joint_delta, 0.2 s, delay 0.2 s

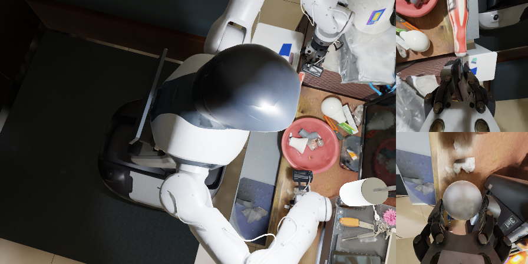R joints 31 -57 -45 -104 -23 -26 37, 425 -134 117, 17 16 -97, 96 21 20, 84. L joints 99 42 -77 -110 58 -49 18, 307 376 209, -4 -25 -97, -99 17 0, 6. Camera 51 -291 1393, -7 24 -97, 97 26 0

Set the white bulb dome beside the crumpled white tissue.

R414567481524401528454459 L500500500500500500500494
